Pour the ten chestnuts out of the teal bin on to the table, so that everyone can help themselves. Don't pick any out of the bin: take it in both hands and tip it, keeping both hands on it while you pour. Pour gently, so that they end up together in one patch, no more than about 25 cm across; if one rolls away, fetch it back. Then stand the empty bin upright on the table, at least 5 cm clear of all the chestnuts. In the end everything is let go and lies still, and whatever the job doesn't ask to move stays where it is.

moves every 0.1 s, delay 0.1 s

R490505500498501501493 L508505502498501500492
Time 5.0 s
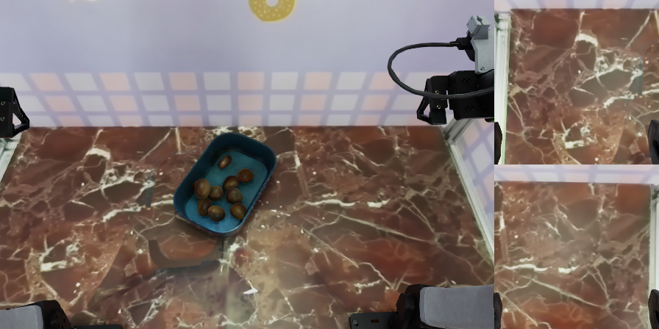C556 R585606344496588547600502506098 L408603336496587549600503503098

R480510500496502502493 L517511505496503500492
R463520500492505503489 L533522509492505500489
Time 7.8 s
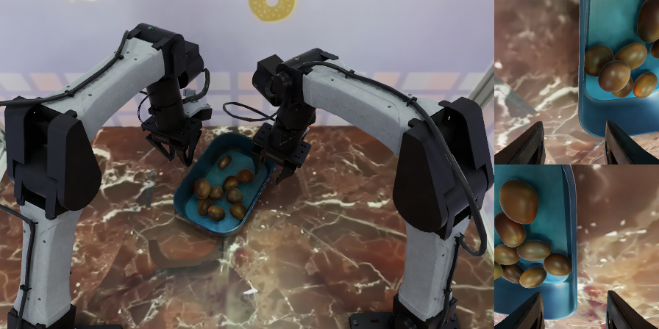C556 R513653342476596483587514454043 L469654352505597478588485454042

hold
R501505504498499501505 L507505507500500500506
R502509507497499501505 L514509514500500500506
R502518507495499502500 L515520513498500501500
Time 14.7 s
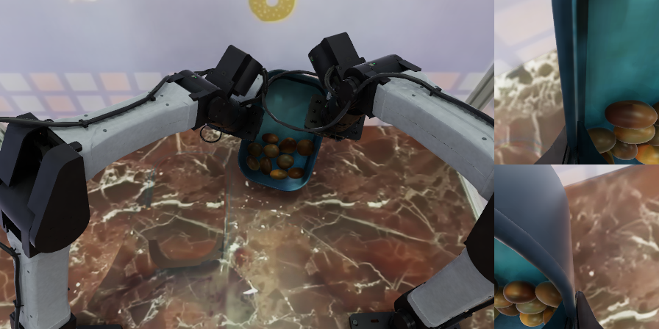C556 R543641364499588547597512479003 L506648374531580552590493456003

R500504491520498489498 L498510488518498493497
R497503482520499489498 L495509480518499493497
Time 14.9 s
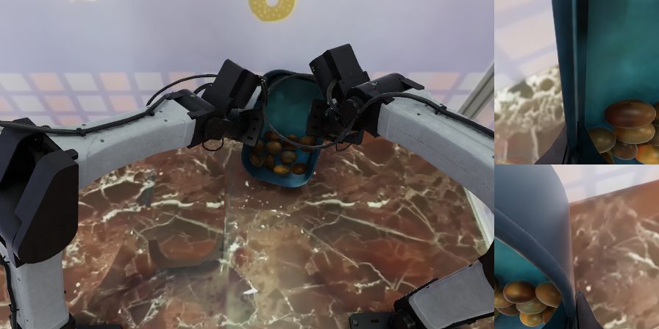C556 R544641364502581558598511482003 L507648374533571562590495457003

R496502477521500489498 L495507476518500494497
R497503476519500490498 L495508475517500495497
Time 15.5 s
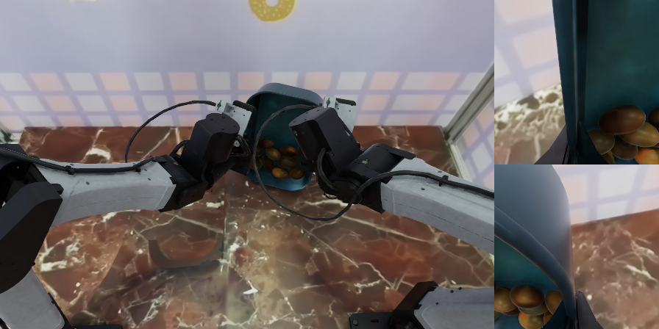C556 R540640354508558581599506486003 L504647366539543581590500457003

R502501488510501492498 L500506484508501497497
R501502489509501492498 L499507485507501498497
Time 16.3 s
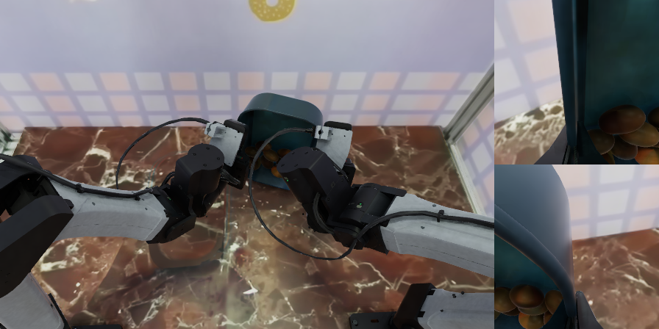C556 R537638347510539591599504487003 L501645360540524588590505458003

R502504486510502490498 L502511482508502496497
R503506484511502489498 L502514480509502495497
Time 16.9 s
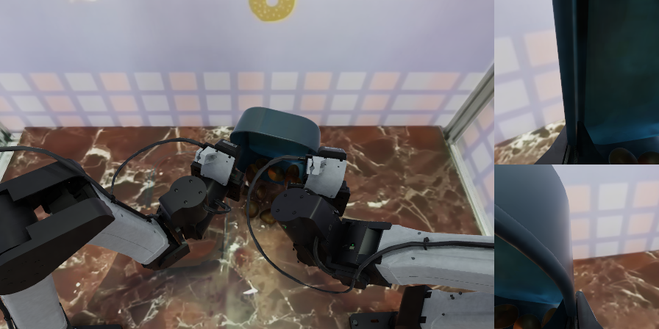C556 R535637340513516598599501487003 L499642354541499591591508459003

R505502498505502490498 L505511492502503498497
R506494504504502491498 L506503497500503498497
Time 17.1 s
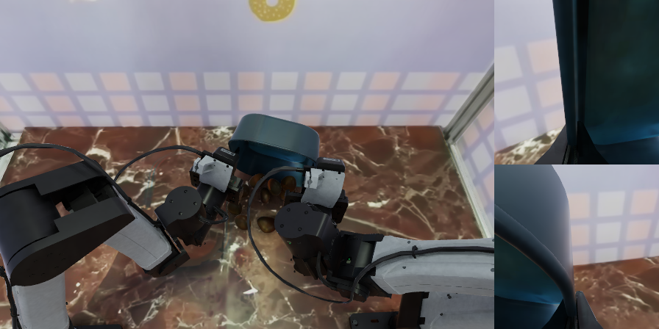C556 R535637338513510599599500487003 L499641353541493591591510460003

R507490505504502491498 L508499500501504498497
R505486504504502491498 L508495499502504498497
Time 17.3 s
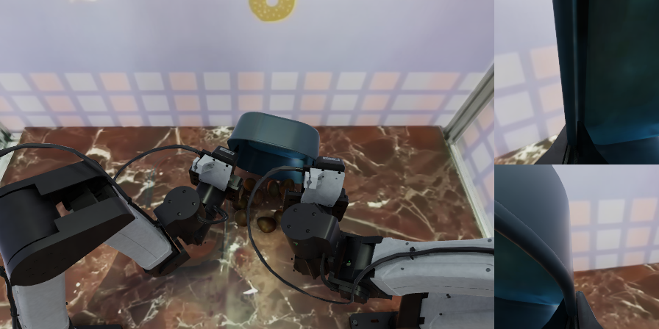C556 R535635338513506599599499487003 L499640353540491591592510461003

R504484502504502491498 L507492498503504498497
R500480517489501496498 L502488509488504503497
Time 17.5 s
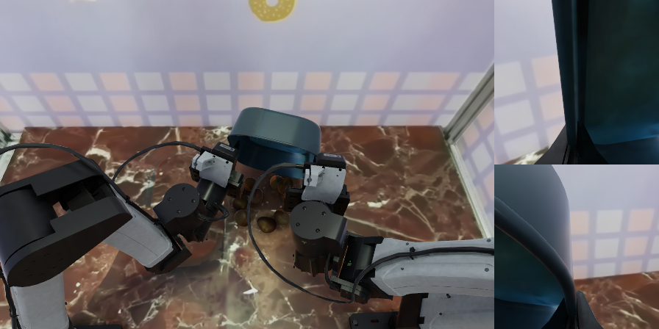C556 R535631339513503599599498487003 L499636354540488591592509461003

R497476533474500502498 L498485522473505508497
R491470544465500515498 L492473529466504509497
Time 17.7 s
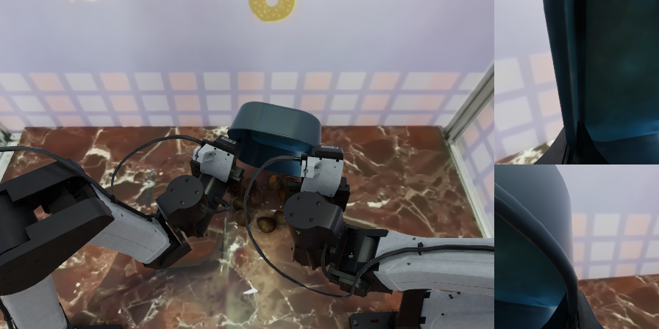C556 R535628342515511598599492486003 L500636356540500592591506460003

R486478547461500519498 L489478530463504512497
R482492544460501518498 L487491527463504511497
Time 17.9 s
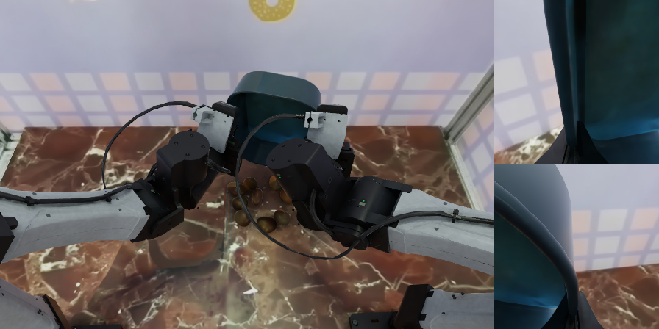C556 R534621348514533594599496487003 L498629361540523589591503458003

R480498540461500515498 L486496525465504510497
R484504531470500511498 L491501520473504507497
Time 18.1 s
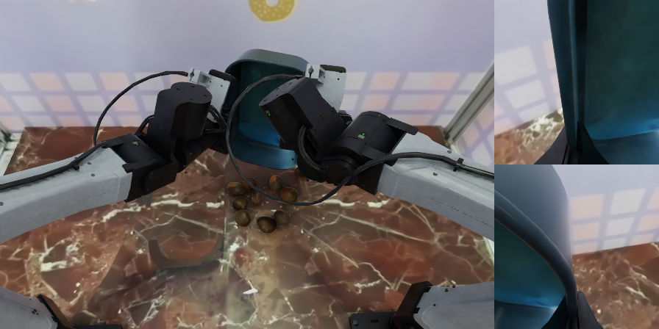C556 R530617354510555583599503487003 L494625365537546581591499459003

R491508524478500508498 L497507518481504505497
R498513515486501503498 L504513512489504502497
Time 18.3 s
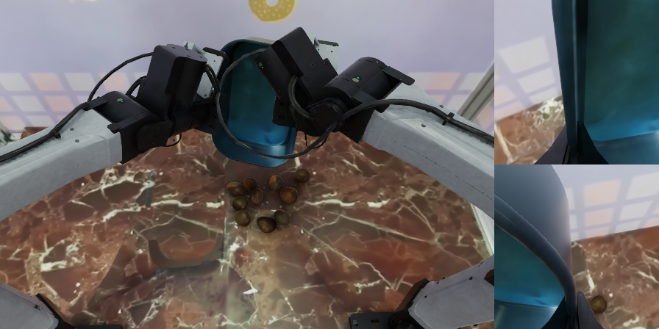C556 R527616358505568573599507486003 L490623368534559573591497459003

R500513511493501500498 L506513509495503501497
R502513509496502499498 L507514507497503500497
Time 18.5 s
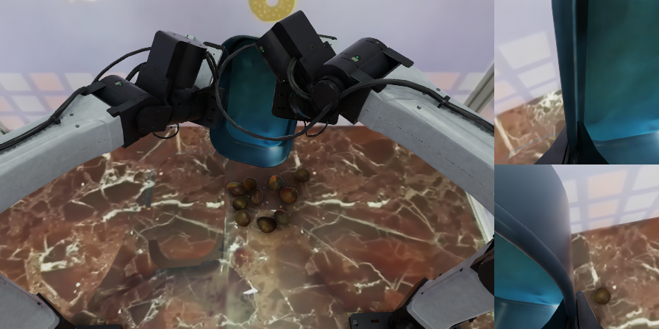C556 R527616359504573569599508486003 L490623369534563570591496459003

R503513508497502498498 L507513507498503500497
R502513508497502498498 L507513507498503500497
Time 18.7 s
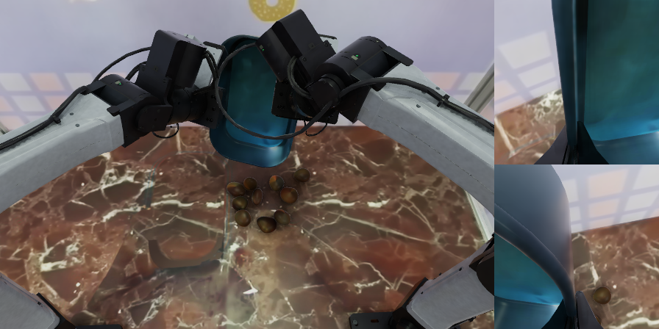C556 R527616359503573568599508486003 L490623369534563570591496459003

R503513508497502498498 L507513507498503500497
R502511507497501498498 L506511505
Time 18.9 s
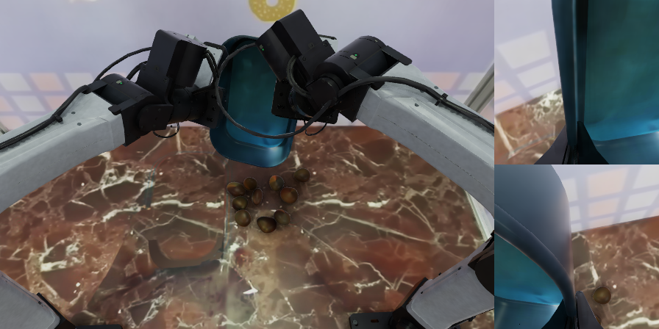C556 R527617360504574567599508486003 L490625369535564569591495458003

R502506505 L505506502
R501503503 L504501500
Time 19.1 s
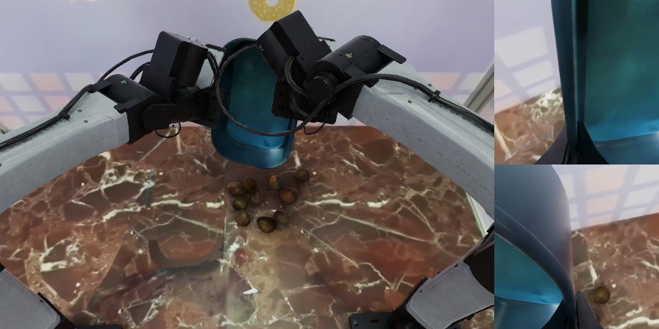C556 R527618360505575566599507485003 L490627370535565568591495458003

L504500499
L503499499
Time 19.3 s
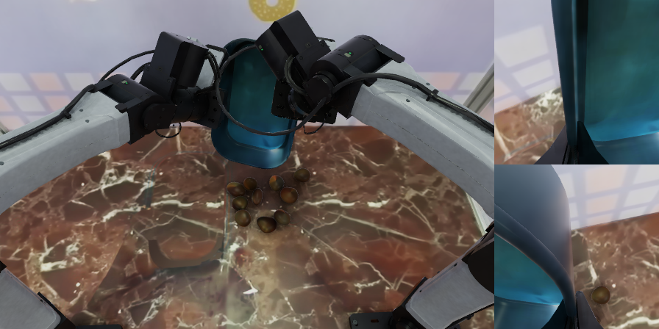C556 R527619361505575566599507485003 L491627371535565568591495458003

L503499499
L503499498
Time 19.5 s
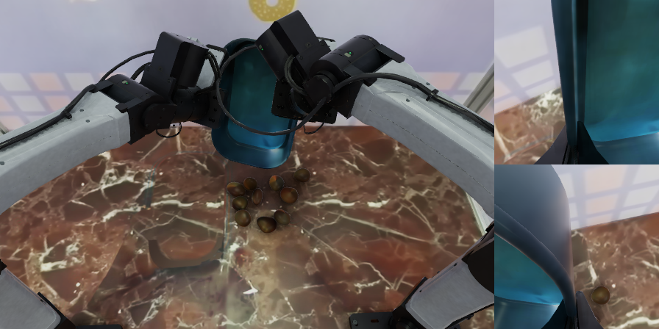C556 R527619361505575566599507484003 L491627371535565568591495458003

L503499498
L502499498
L502499498
L502500498
L502499498
L502499498
R492502492496500501498 L493502490496501502497
R483505484492500502498 L485504481491501503497
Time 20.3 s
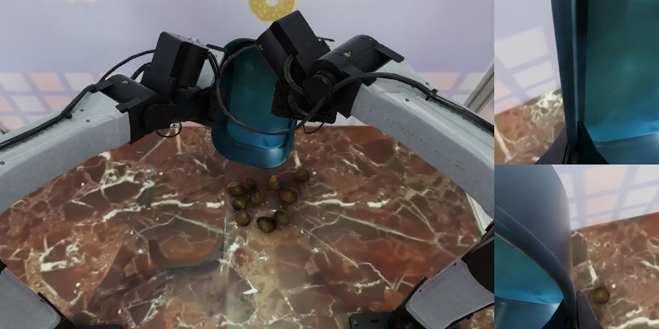C556 R527619361505576565599507484003 L491627371535565568591495458003

R465512469485501506498 L467508466484502506497
R451515460480502508498 L450510455479503508497
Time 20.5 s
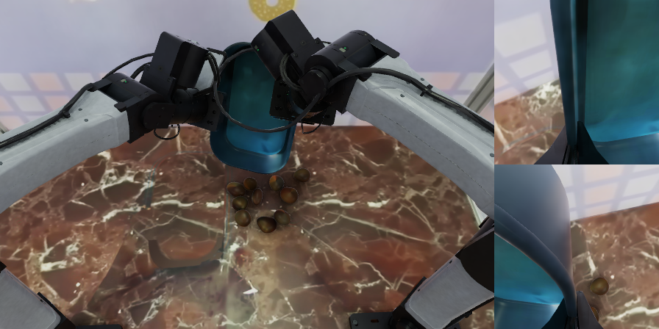C556 R526620358506580559598506483003 L489629367534570563591493458003

R440521456476503511498 L440514451475503509497
R437527455473504512498 L438521451472504509497
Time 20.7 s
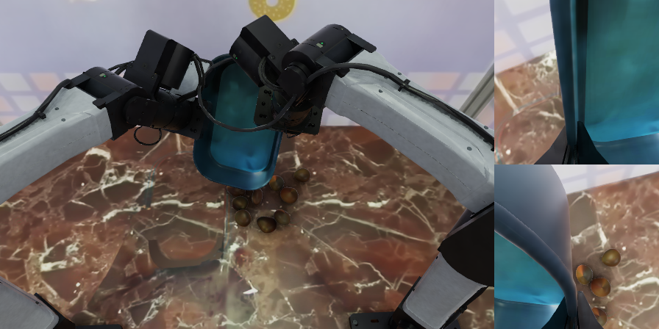C556 R518623351502587548598508481003 L480630360531579553591493459003

R441536459469504512498 L442529456468504510497
R445540462467505513498 L446532461466504510497
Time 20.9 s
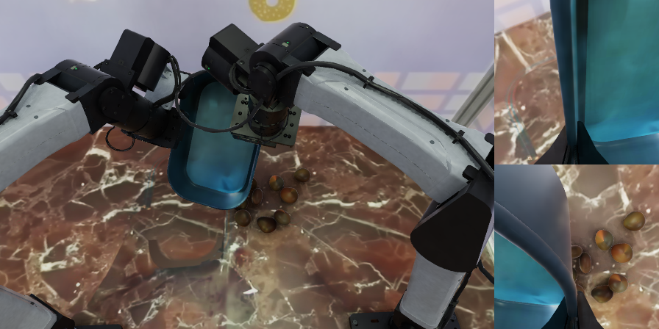C556 R507627344497594533597510479003 L470634352526589539591492459003

R446544465466504513498 L448535467466504510497
R445548465465504512498 L450541469465504509497
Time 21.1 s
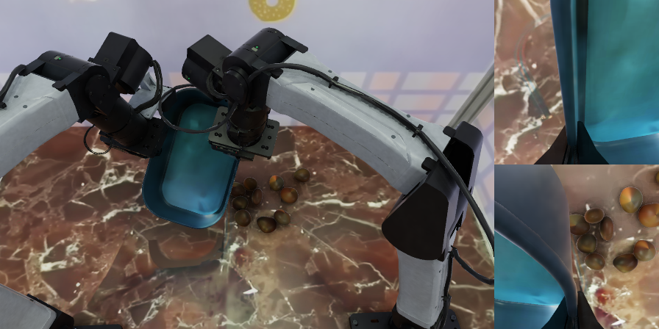C556 R498633338490598516596513475003 L460638346519596522591491460003

R442551463466504512498 L446544468465503509497
R439550463467505512498 L442543468467503509497
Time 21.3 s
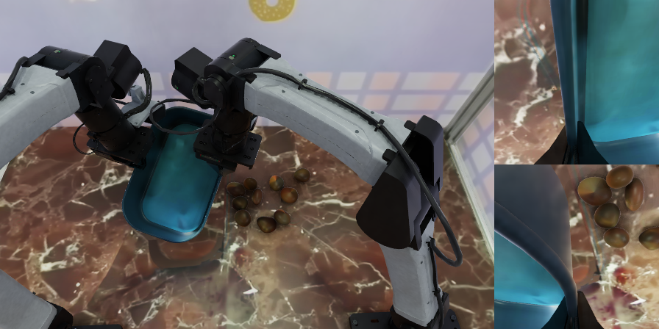C556 R490641334484599498595514471003 L452645342513599503591489460003

R438547464473505509498 L440542468473503507497
R438545463478504507498 L440542466478502505497
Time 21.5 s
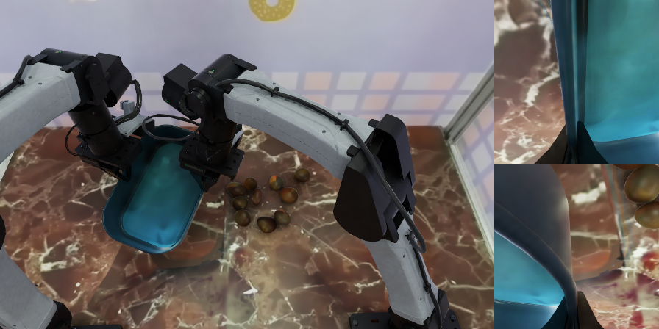C556 R481649331478596484593516467003 L442652339507599489591489460003

R451539465485504503498 L453538467484501502497
R465533470489503501498 L467535471489501500497
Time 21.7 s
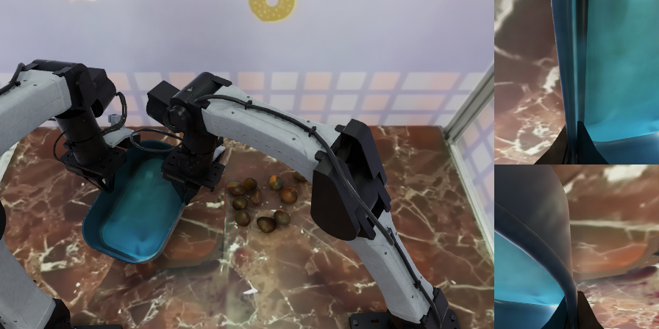C556 R471657328474594477592517465003 L433658335503598480591489460003

R482527477492503499498 L483529476491500498497
R490524481493502499498 L491525478492499498497
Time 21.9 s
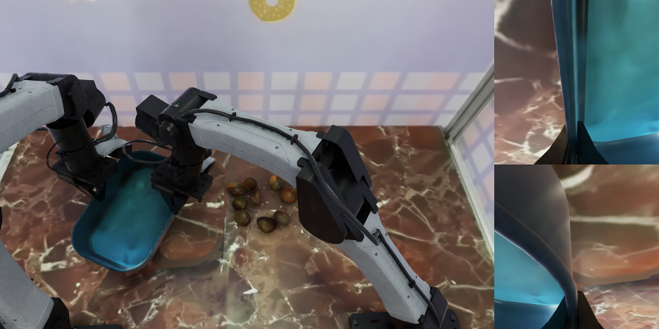C556 R466661326473593475592517463003 L428663334502598479591489459003

R496521483493501499498 L496521480492498498497
R498520483493501499498 L497521479491498498497
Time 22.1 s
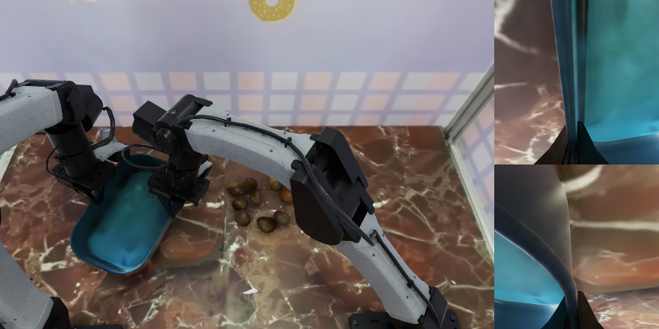C556 R465664326473593476591517463003 L427666334502598480590489458003

R498515482493501499498 L498516478491498498497
R498512483493500499498 L498513477490498498497
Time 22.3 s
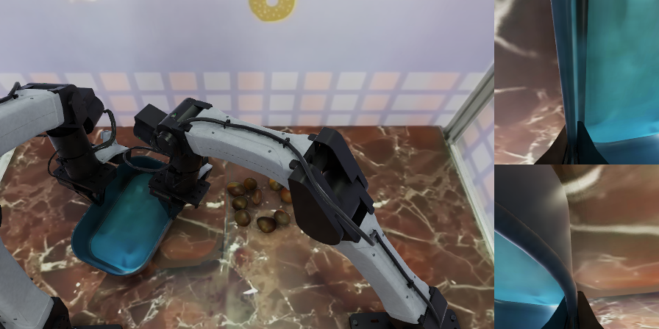C556 R465666325473593475591517462003 L427667334502598479590489458003

R499510485495500498498 L498511478491497498497
R499510485495500498498 L498511479491497498497
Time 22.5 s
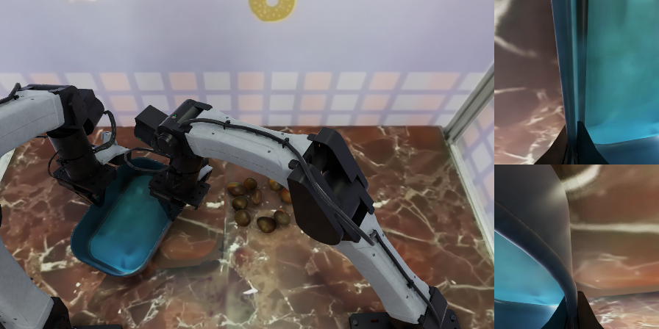C556 R465666325472592474591517461003 L427668334502598479590489458003

R499510485495500499498 L498511479491497498497
R499510485495500498498 L498511479491497498497
R499509486496500498498 L499510482492497498497
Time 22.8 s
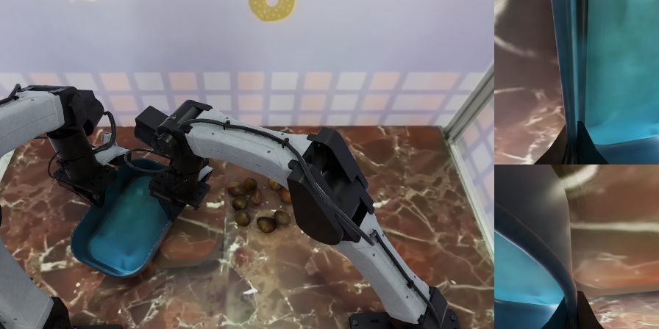C556 R465666324472592473591516461003 L427668333502598478590488458003

R499507491 L499506487494498499497
R500506494 L500504491495498500497
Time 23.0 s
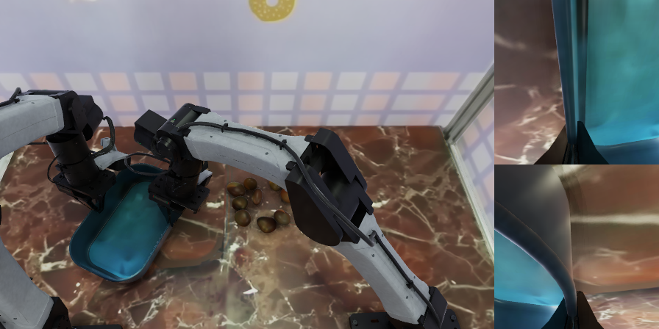C556 R465667322472591470591515460003 L427670331503597476590486459003

R501504498 L500502494497498500497
R501504499 L500501495497498500497
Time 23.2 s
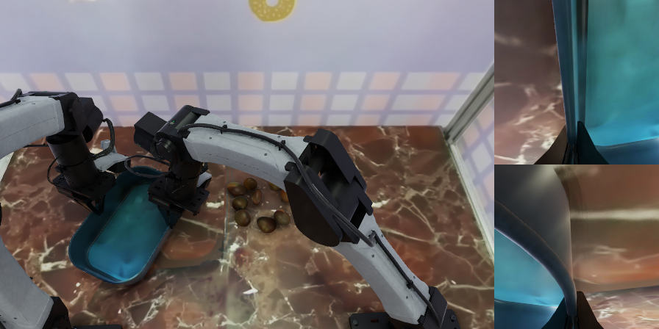C556 R465667321472591469591514460003 L427670330504597475590486459003

R501503499 L500501495497498500497
R501504499 L501501496498498500497
R501504499 L501501496498498500497
R501504499 L501501496498498500497
R501503499 L500501496
R501503499 L500501496
R501504499 L501501496
R501503499 L501501496
R501504499 L500501496
R501499500500500499540 L500498498499499500540
R500495500500500500540 L500495500500500500540
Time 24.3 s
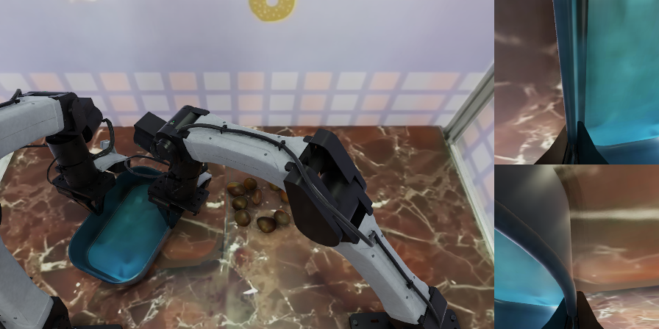C556 R464668321472591470591514460010 L427670329505596473590484460010

R501482499505500498529 L497485507508499500528
R499464499510499498506 L492474513516498501500
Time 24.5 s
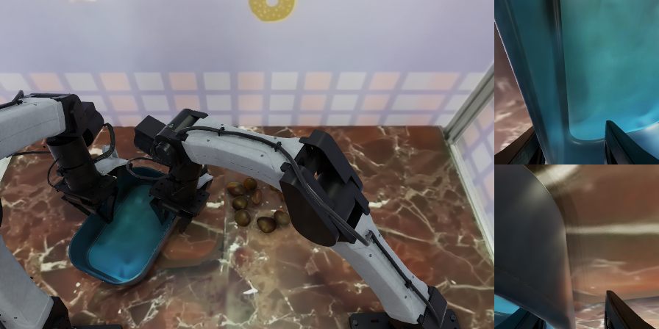C556 R465670322475592471590512459042 L429670326509595469590478461042

R501440500518495497500 L489453514523493503500
R502421503524490496500 L487436515528488504500
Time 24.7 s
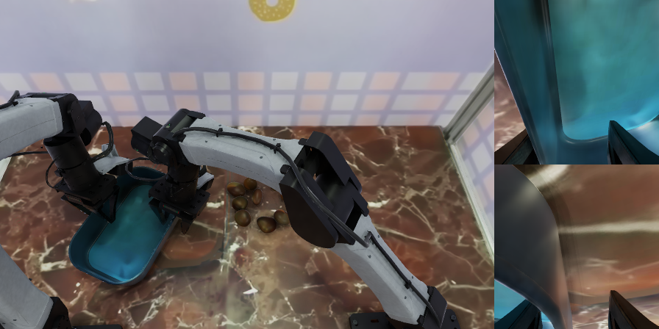C556 R466668321480594474591508459046 L431667326512596473589478461045

R521413508529484495500 L483429516529480508500
R536416513532479495500 L481428518529474510500
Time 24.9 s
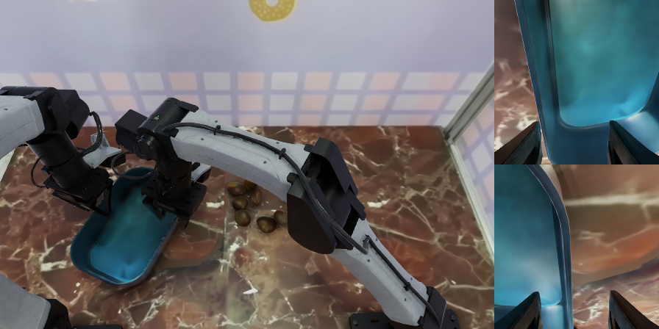C556 R467658321486598483593507464046 L431657326515598484591480463045

R562431514529477492508 L479437521527472512508
R575429516528476495508 L476445520525472512508
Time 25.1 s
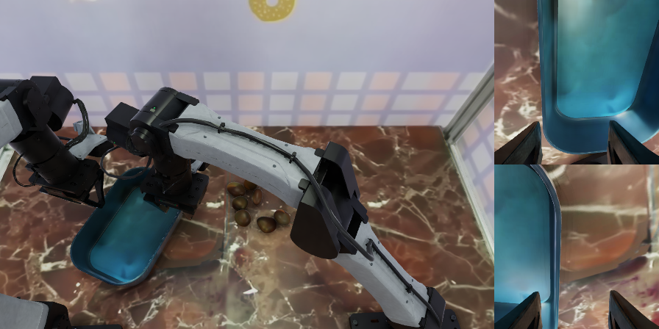C556 R473651322494600495596504473048 L431648326515599496594484471047

R586436513523479497512 L473457517521475512512
R589446513520481498508 L472463516518478513508
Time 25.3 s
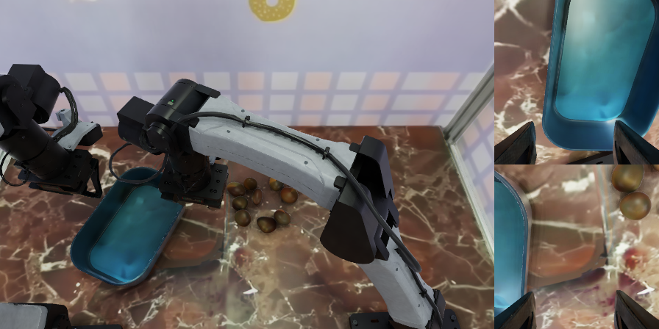C556 R484643323499600507599503484055 L430642328515599506597487481055

R593460514515484497512 L471467515517482513512
R592469512512486497509 L471469515516484512508
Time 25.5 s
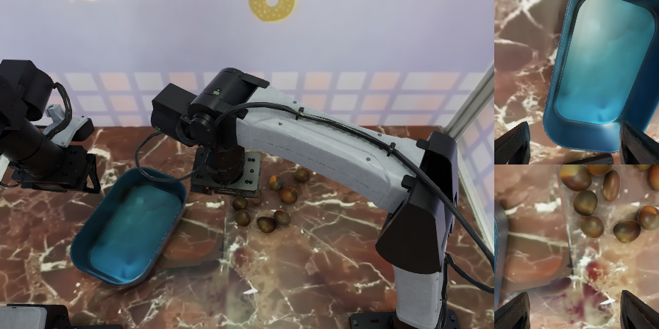C556 R498638325499599515599502490063 L429639328513599510599489488063

R591474509509487498512 L470470514515486512512
R590476506508487499508 L470471514514488512508
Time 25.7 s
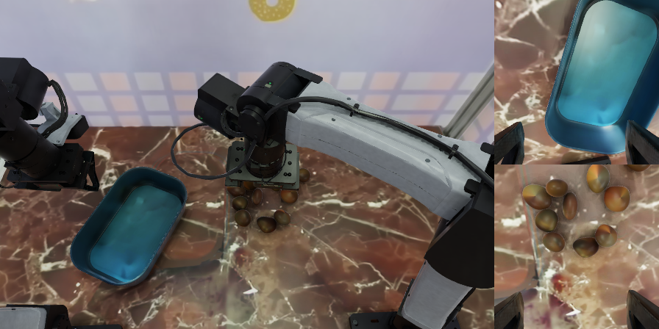C556 R513635328501598520600500492071 L428637328511599513599490493070

R585479504506488500512 L470473513513490512512
R580482502505488500509 L470475513513491511508
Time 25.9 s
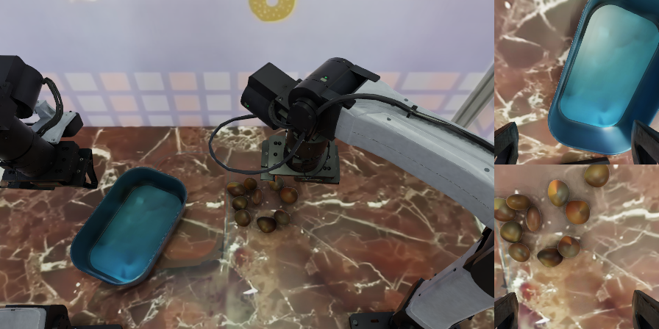C556 R528634330502597523600499493078 L427636328510598514599491496078

R561485499503488501500 L472476513512492511500
R544487496502487501500 L474477512512493511500
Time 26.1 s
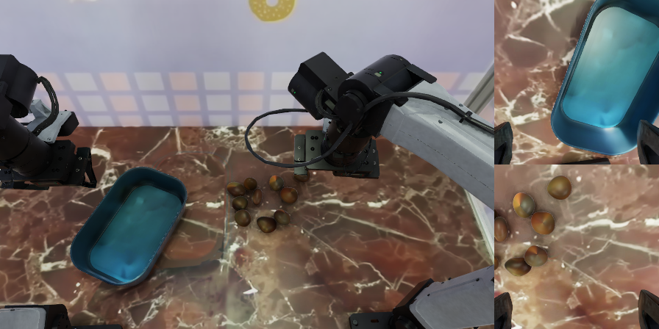C556 R542632333503597524600498493085 L426636328509598515600491498084

R521489493501488503500 L476477512512494511500
R507490491501489504500 L476478512511495511500
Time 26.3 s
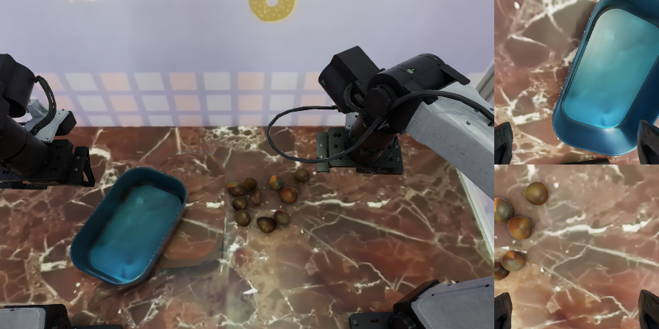C556 R549632334504597524600497495085 L425636328509598516600491499084

R500489491502491504500 L477478512511495511500
R499488491502493504500 L478478512511495511500
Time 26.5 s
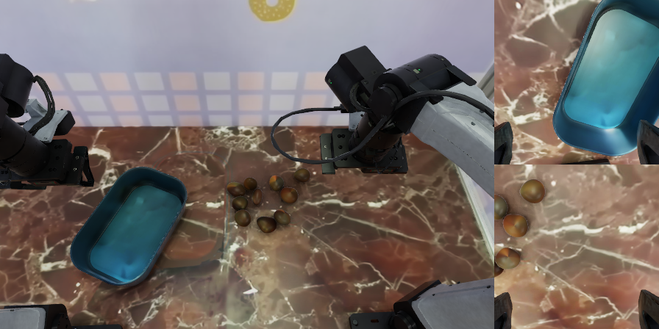C556 R550632333504597524600496498085 L425635328509598516600491499084

R499488492502494505500 L478478512511495511500
R499488492502495505500 L478479512511495511500
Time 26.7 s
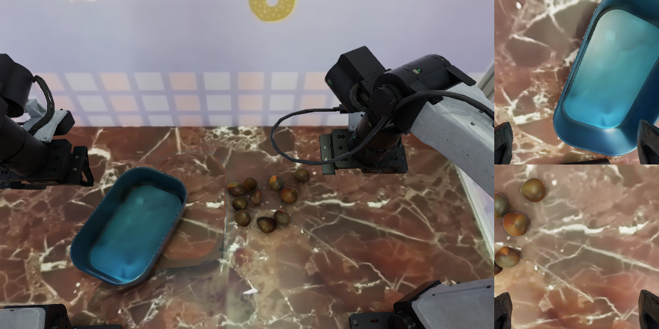C556 R550632333503597524600497500085 L425635328509598517600491499084

R500489493502496504500 L480483510509496510500
R500494495501497502500 L484490507506497509500
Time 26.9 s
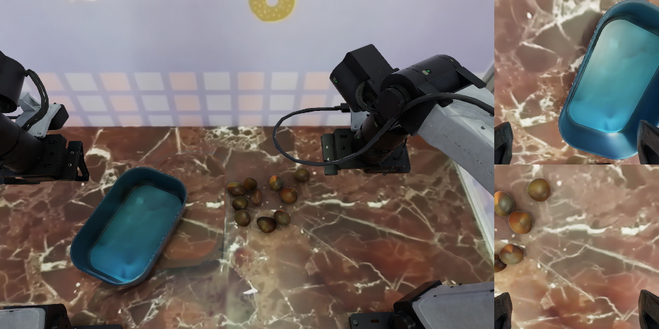C556 R550630333500597526600499502085 L423632330506597521600494500084

R500498497 L488495504503498507500
R501500498 L492498502501498505500
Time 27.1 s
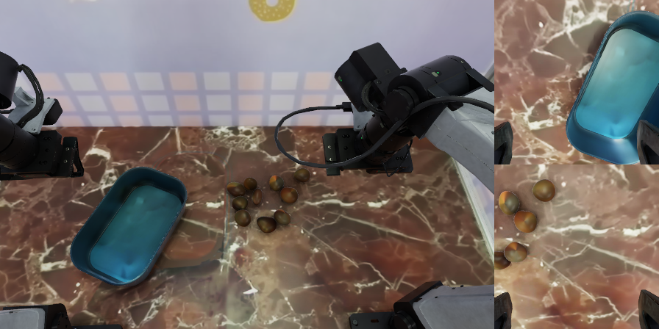C556 R550629332498596527600501504085 L421630331502597524600497501084

L496499501
L498499501
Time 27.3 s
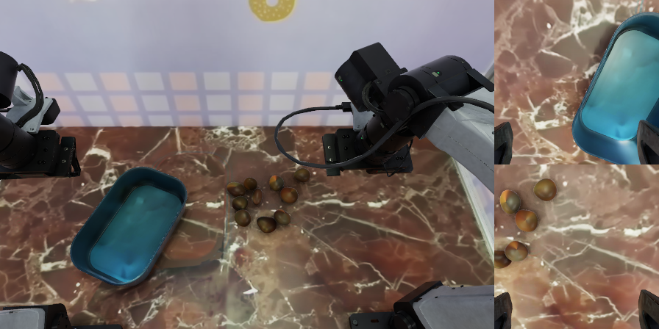C556 R550629332498596527600501505085 L419630331499597525600500502084

hold
hold
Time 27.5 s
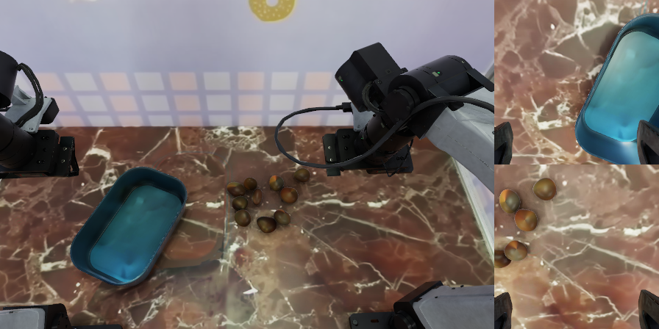C556 R550629332498596526600501505085 L419630331498597525600501502084

hold
hold
